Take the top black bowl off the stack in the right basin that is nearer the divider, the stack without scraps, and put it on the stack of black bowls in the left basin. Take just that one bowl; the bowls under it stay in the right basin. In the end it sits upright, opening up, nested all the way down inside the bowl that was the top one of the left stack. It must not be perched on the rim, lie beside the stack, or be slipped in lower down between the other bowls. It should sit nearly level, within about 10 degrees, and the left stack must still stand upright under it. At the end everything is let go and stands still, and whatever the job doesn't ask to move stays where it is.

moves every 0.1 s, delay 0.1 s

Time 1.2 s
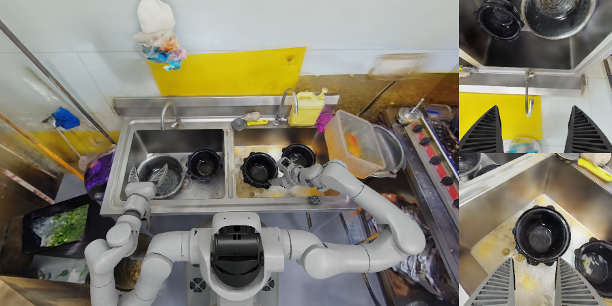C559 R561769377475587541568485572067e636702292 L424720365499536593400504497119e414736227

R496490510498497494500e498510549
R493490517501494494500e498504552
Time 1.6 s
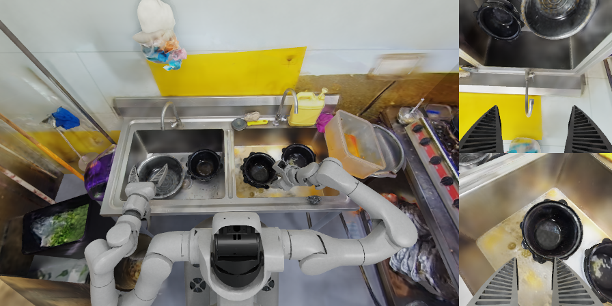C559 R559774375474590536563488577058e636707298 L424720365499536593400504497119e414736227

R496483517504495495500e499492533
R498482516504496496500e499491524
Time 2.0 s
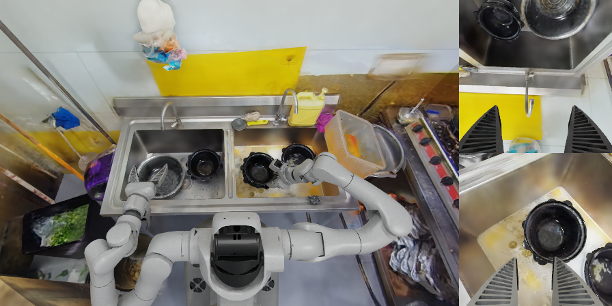C559 R557774377476591534558485580058e635706306 L424720365499536593400504497119e414736227

R501491507
hold
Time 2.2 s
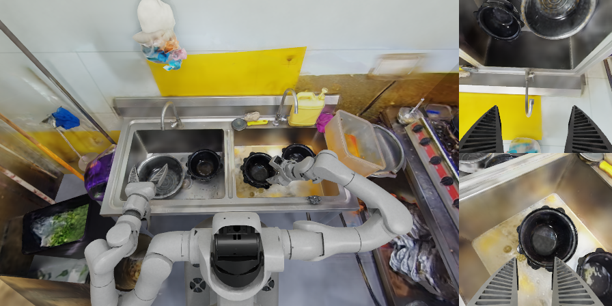C559 R557770380476590537558483580058e635705308 L424720365499536593400504497119e414736227

R501502498
hold
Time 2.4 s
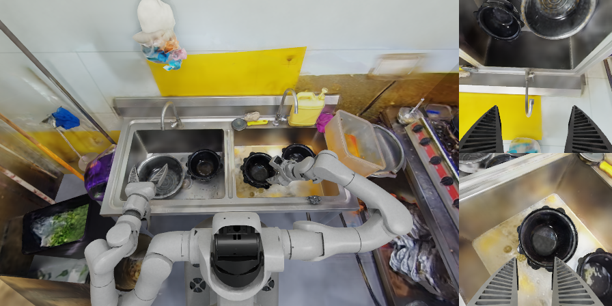C559 R557770380476590537558483580058e635705308 L424720365499536593400504497119e414736227

hold
hold
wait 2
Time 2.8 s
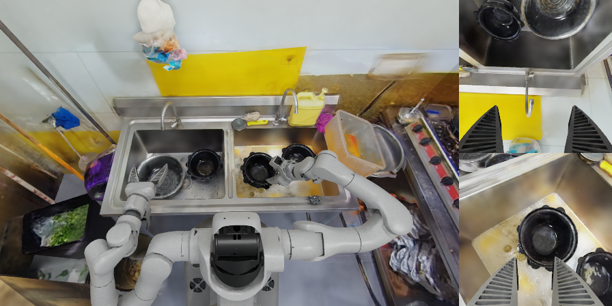C559 R557770380476590537558482580058e635705308 L424720365499536593400504497119e414736227

R499501500499498499471
R498503500498497498471
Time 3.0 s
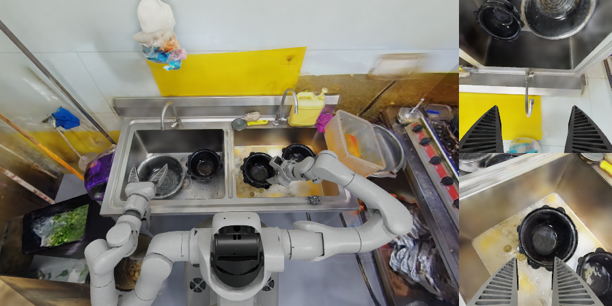C559 R557771380476590537558483580058e635705308 L424720365499536593400504497119e414736227

R496500503498495496489
R496495509499493495500
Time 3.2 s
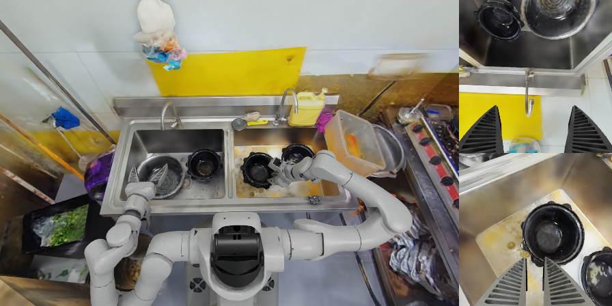C559 R557775377477592532555485582027e635705309 L424720365499536593400504497119e414736227

R494490515500490494500e495472530
R491490516500487492500e491467537
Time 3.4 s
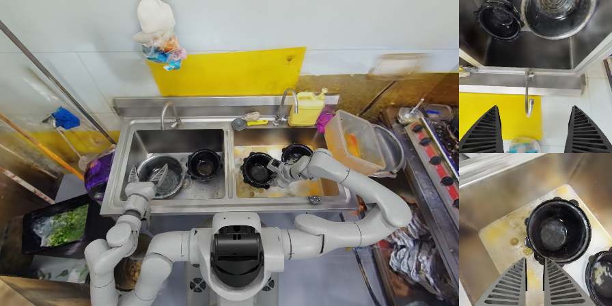C559 R556777376477593529553487584028e635704311 L424720365499536593400504497119e414736227

R488494515498482490500e486457545
R488497515497478487500e480456553
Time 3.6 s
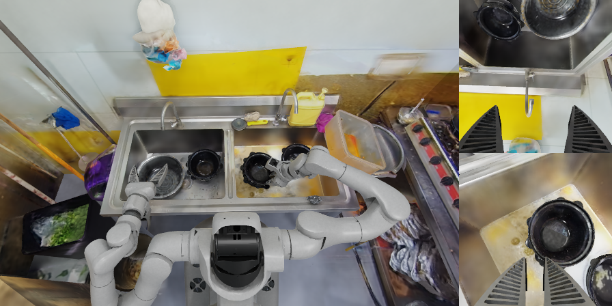C559 R554778376478594525548488587028e633701316 L424720365499536593400504497119e414736227

R489503516496476485500e475457557
R492508516495475484500e470460557
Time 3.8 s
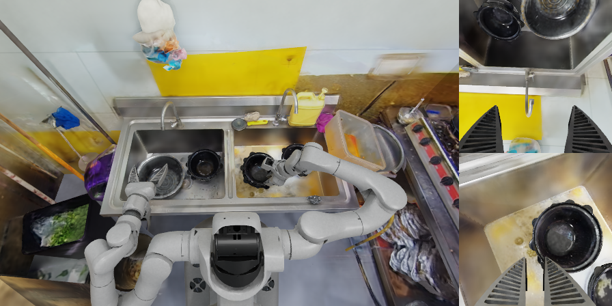C559 R552780377480596520538489592028e631697323 L424720365499536593400504497119e414736227

R493515516496479486500e472470547
R490521513498485491500e477484534
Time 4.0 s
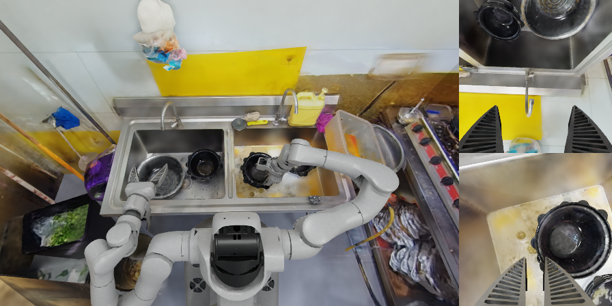C559 R551784379488598513522490597028e626692333 L424720365499536593400504497119e414736227

R492521505499493497500
R495518501
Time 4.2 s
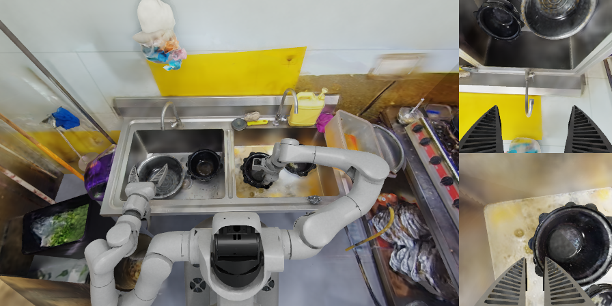C559 R550787381492599511513490599028e622689338 L424720365499536593400504497119e414736227

R498512500
R499506499e498496502
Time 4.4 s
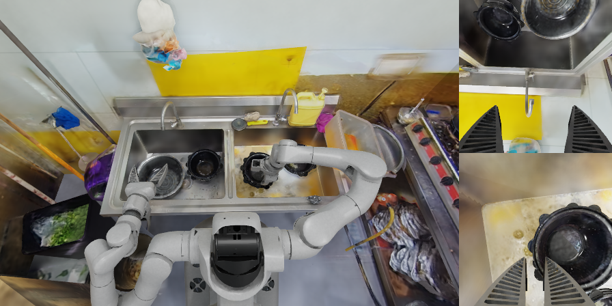C559 R549790381492599511512490599028e621690339 L424720365499536593400504497119e414736227

R499502501e499494502
R498497504
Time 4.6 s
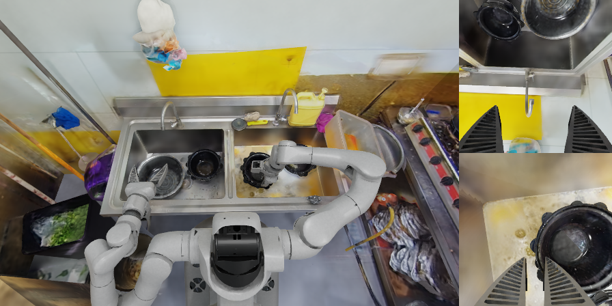C559 R549792380492599510512491599028e621690339 L424720365499536593400504497119e414736227

R499499502
hold
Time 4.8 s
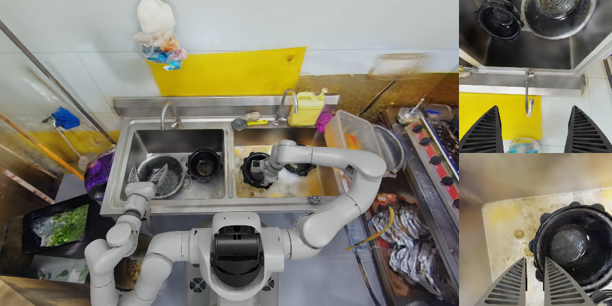C559 R549792381492599510512491599028e621689339 L424720365499536593400504497119e414736227

hold
hold
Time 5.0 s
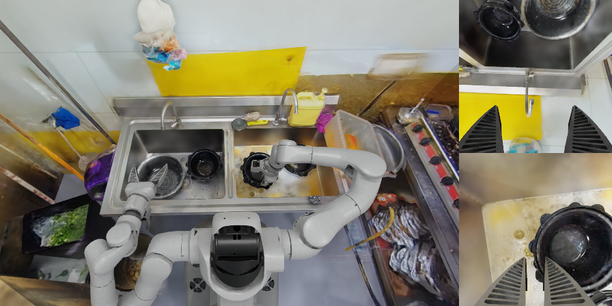C559 R549792381492599510512491599028e621689339 L424720365499536593400504497119e414736227

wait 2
R499507501
R497514502501500499500
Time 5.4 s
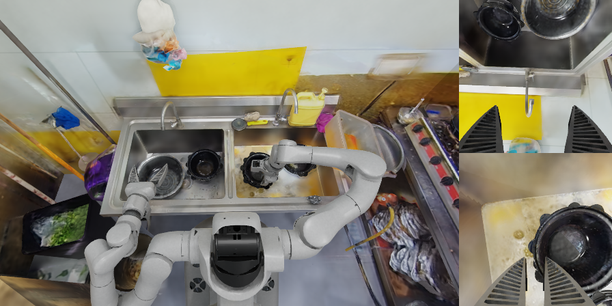C559 R549792381492599511512490599028e621689339 L424720365499536593400504497119e414736227

R496524501
R496530501e494506507
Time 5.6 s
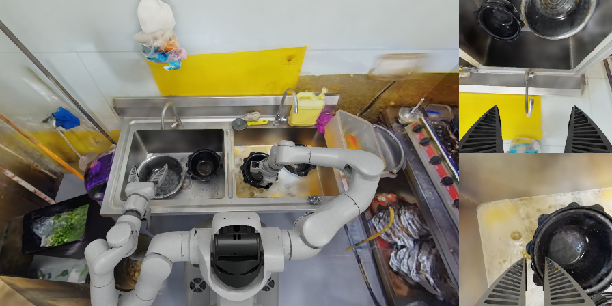C559 R548795382492599512512489599028e620691340 L424720365499536593400504497119e414736227

R497526501e495501506
R496516503
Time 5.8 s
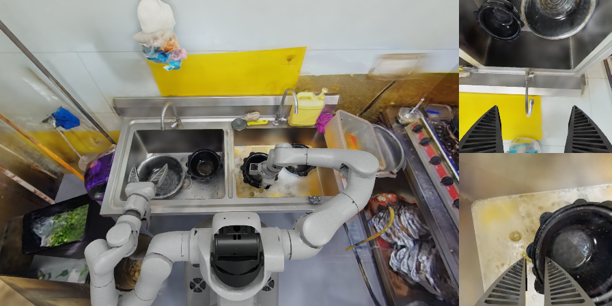C559 R548802382493599511512490599028e619692341 L424720365499536593400504497119e414736227

R497510502
R499508499
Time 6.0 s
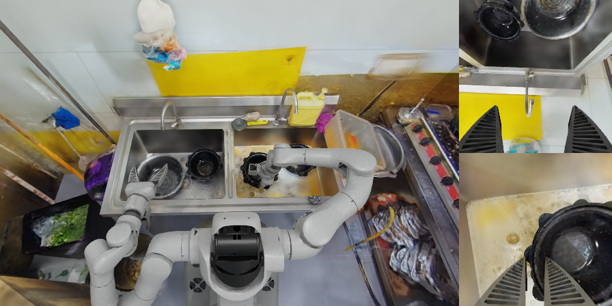C559 R547804383492599512512489599028e618692342 L424720365499536593400504497119e414736227

R500504499500500500472e499495502
R500502499501500500472e499494501
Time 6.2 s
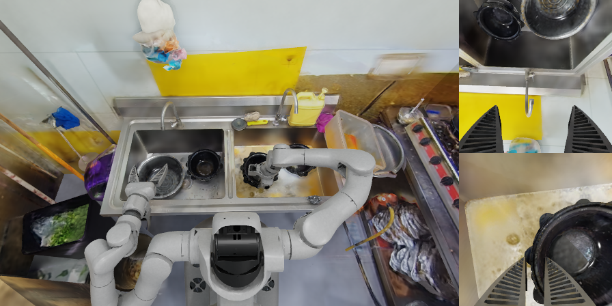C559 R547805383492599512512489599028e618693342 L424720365499536593400504497119e414736227

R498498502501499500488
R498499501500499500489
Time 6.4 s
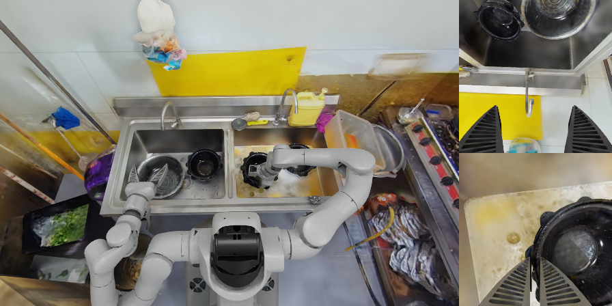C559 R547806383493599512512489599012e618692342 L424720365499536593400504497119e414736227

R498500500500500500489
hold
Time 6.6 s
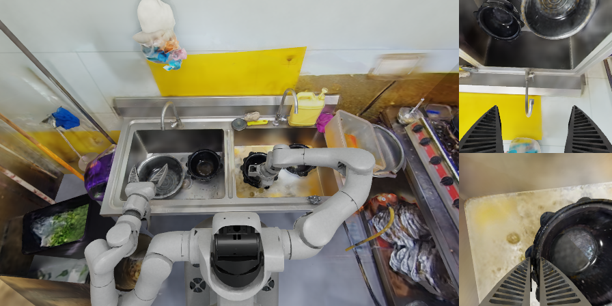C559 R547806383493599512512489599012e618691343 L424720365499536593400504497119e414736227

hold
hold
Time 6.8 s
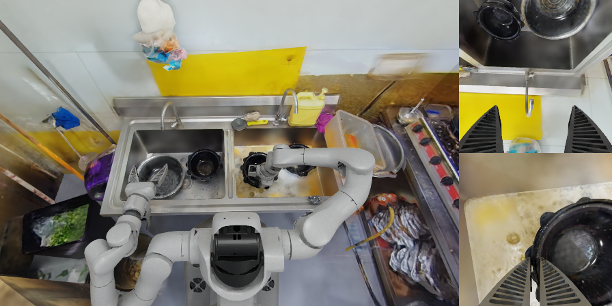C559 R547806383493599512512489599012e618691343 L424720365499536593400504497119e414736227

hold
R499498500
R499497499
R499492497
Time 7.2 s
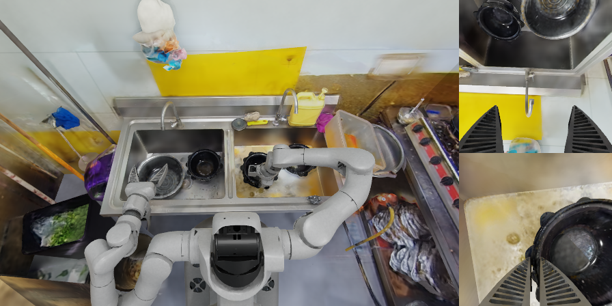C559 R547806383493599512512489599012e618691343 L424720365499536593400504497119e414736227

R500488495e501485498
R501481499504500500490e504482496
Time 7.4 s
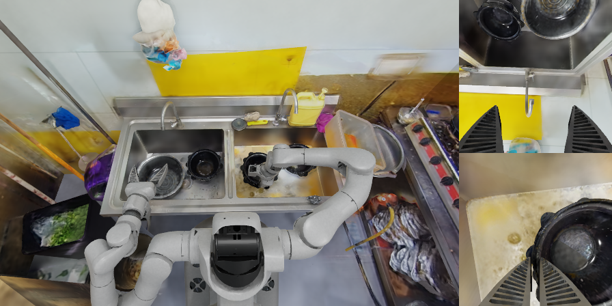C559 R547805382493599512512489599011e618691343 L424720365499536593400504497119e414736227

R501474505508500499490
R503463505512500498492
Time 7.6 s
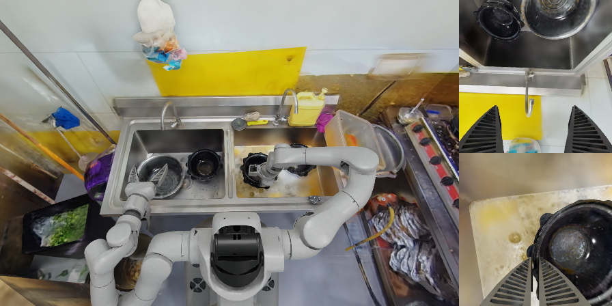C559 R547800382493599515512485598008e619687342 L424720365499536593400504497119e414736227

R505453505516501498493
R506443505516500497500
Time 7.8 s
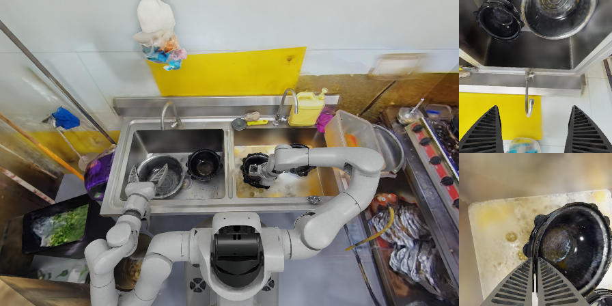C559 R548793382494597524513477596004e620684340 L424720365499536593400504497119e414736227

R506435509516499496500e502462490
R504431511513497496500e498455491
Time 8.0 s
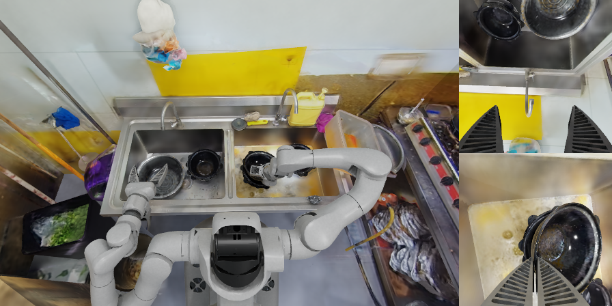C559 R549781382496594534513467593003e621679338 L424720365499536593400504497119e414736227

R502429513510496495500
R496430514508496495497
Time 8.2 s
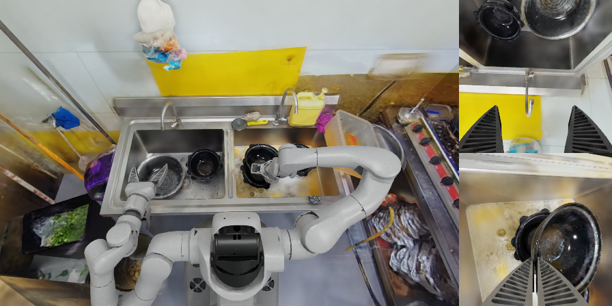C559 R549768384498591540510460591003e620671336 L424720365499536593400504497119e414736227

R491433513506495495497
R473445514505495495497
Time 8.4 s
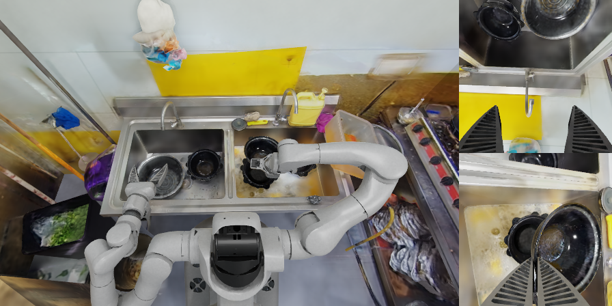C559 R548755385499590544506457590003e617661336 L424720365499536593400504497119e414736227

R457457515505496496497
R442473514504496498497e441450513
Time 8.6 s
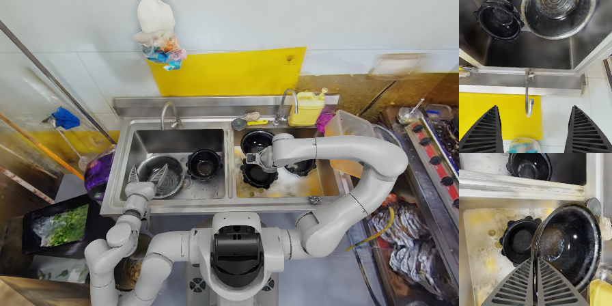C559 R542745387500589546503455589003e610652338 L424720365499536593400504497119e414736227

R436484513503497499497e436458512
R436493511502497498497
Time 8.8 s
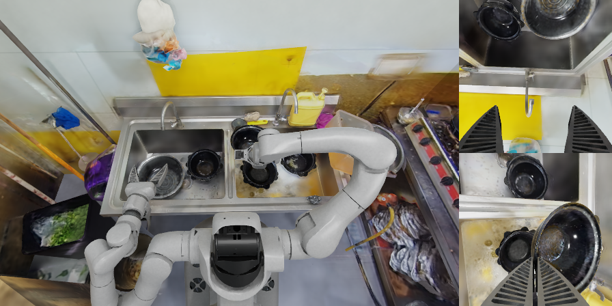C559 R529740389500588547501453588003e598643340 L424720365499536593400504497119e414736227

R435497511502497499497
R433499509502497499497
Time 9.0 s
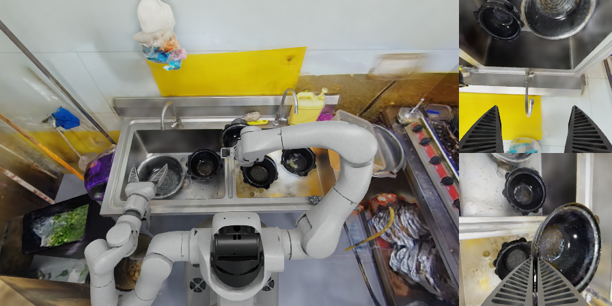C559 R520739391500588547500453588003e588638342 L424720365499536593400504497119e414736227

R433500508501497499497
R433504507501497500497
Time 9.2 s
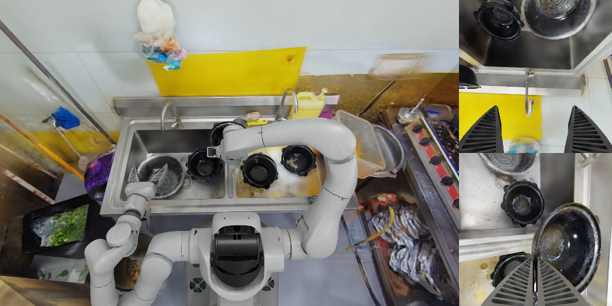C559 R503739393499587549498451587003e572636344 L424720365499536593400504497119e414736227

R436509506501497499497e438505500
R441523505500497499497e441511499
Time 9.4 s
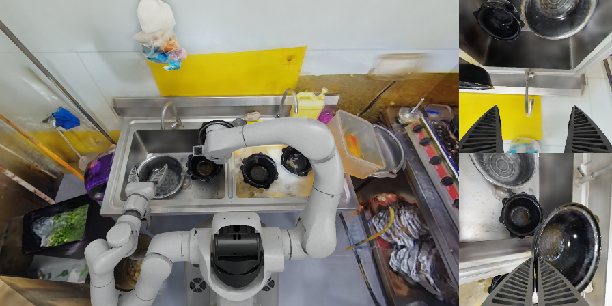C559 R489740394498587549497451587003e560637345 L424720365499536593400504497119e414736227

R447534506
R464550503
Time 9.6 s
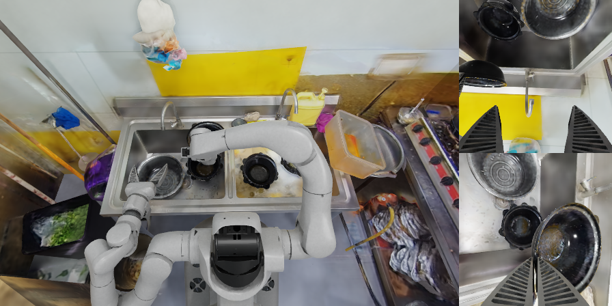C559 R478744395498587549496451587003e548640345 L424720365499536593400504497119e414736227

R477561501500498499497
R490559498
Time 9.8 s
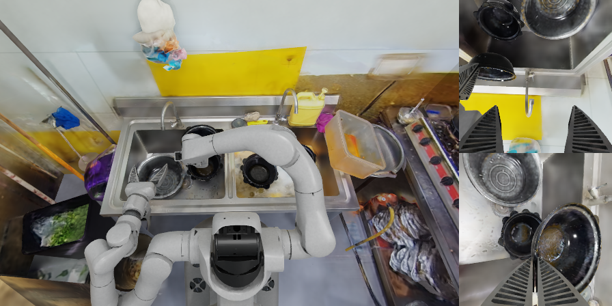C559 R471755396498587550495450587003e541646346 L424720365499536593400504497119e414736227

R494551497e493538518
R498537497e499533517
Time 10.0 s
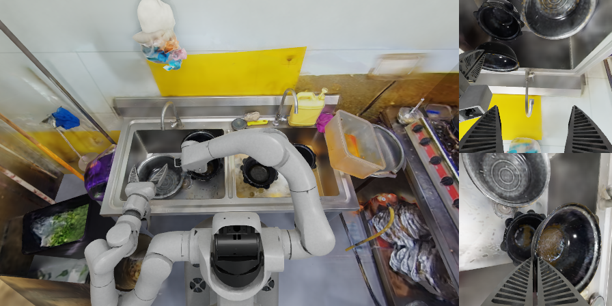C559 R469766396497587550494450587003e538652349 L424720365499536593400504497119e414736227

R500528496
R500513498
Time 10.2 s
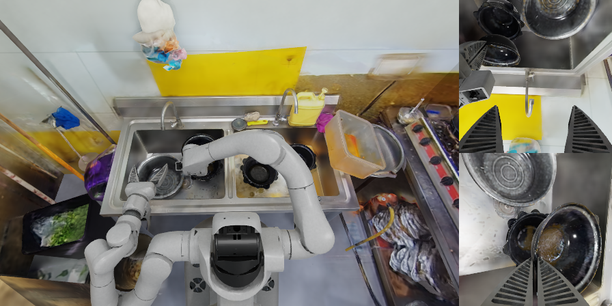C559 R469773396497587549494451587003e537658352 L424720365499536593400504497119e414736227

R500504501
hold
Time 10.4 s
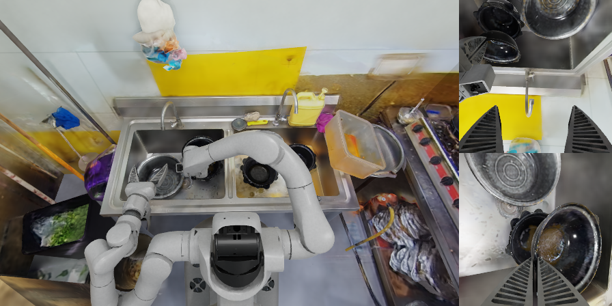C559 R469775395498587548494452587003e537660352 L424720365499536593400504497119e414736227

hold
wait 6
R501510500501502502497
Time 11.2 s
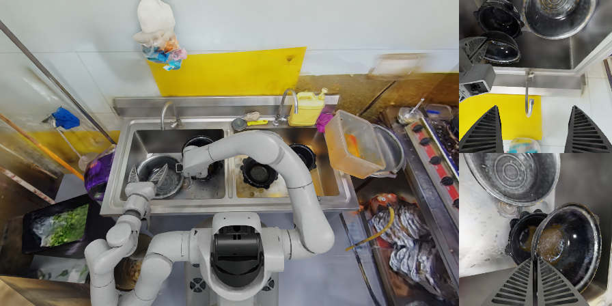C559 R469775395497587549494451587003e537660353 L424720365499536593400504497119e414736227

R501520500501504503497
R501536495500506503497
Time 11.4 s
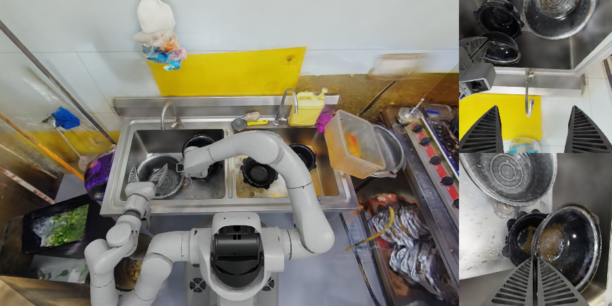C559 R469777397497586551496449586003e537662353 L424720365499536593400504497119e414736227

R500545495500508504497e502548515
R499549494500505503497e504557516
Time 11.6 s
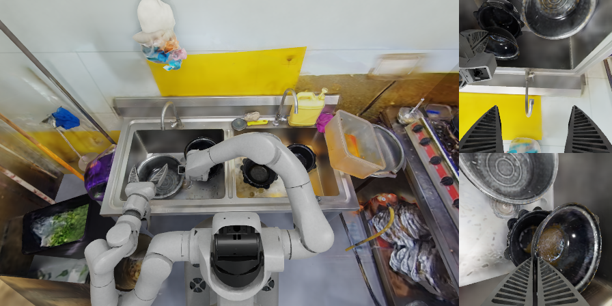C559 R470784397497585552502448585003e537667355 L424720365499536593400504497119e414736227

R500554490497503502497
R500546493
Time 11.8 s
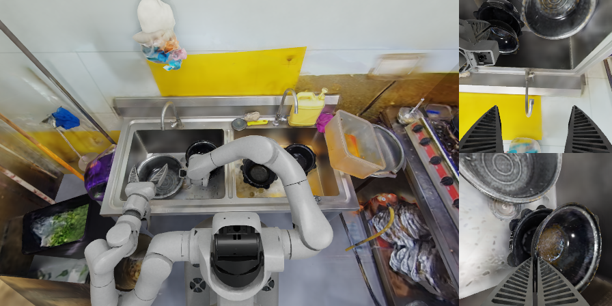C559 R470794397498585552505448585003e537678358 L424720365499536593400504497119e414736227

R498534495e501536503
R498523496e502531502
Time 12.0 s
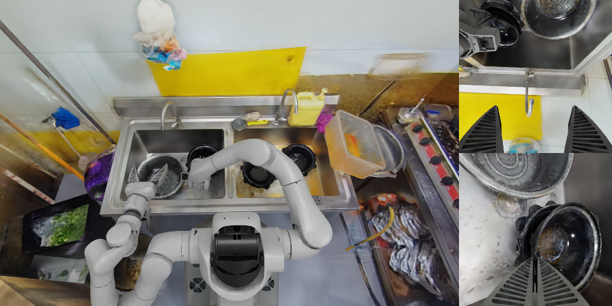C559 R470802397498585552506448585003e537685358 L424720365499536593400504497119e414736227

R500518494
R500510496
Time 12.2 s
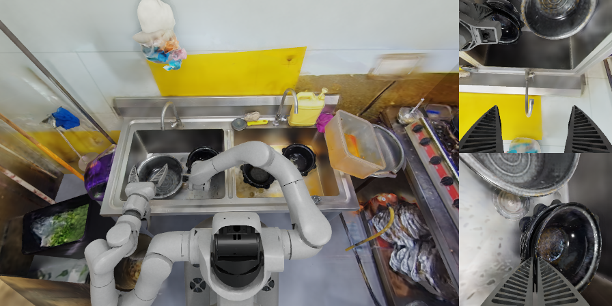C559 R470807396497586551506449586003e538690359 L424720365499536593400504497119e414736227

R500506499
R500503500
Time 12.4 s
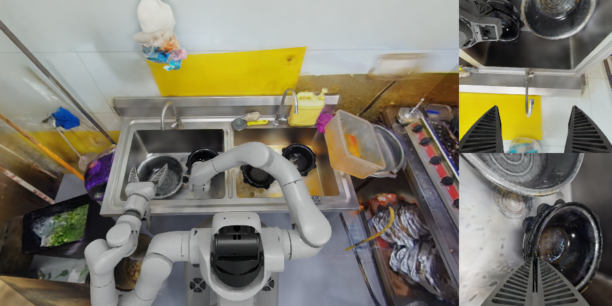C559 R470808395497586551506449586003e537692359 L424720365499536593400504497119e414736227

R500502499e502507500
R501502499e502506501
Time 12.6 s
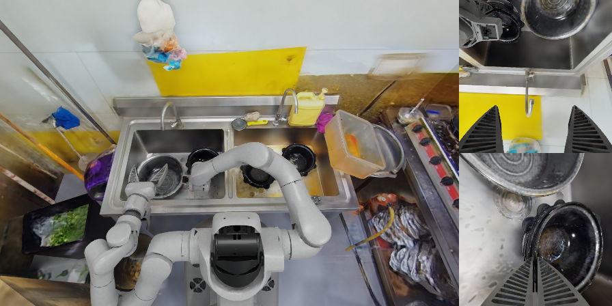C559 R470808396497586551506449586003e537692359 L424720365499536593400504497119e414736227

R502502498
R501501498
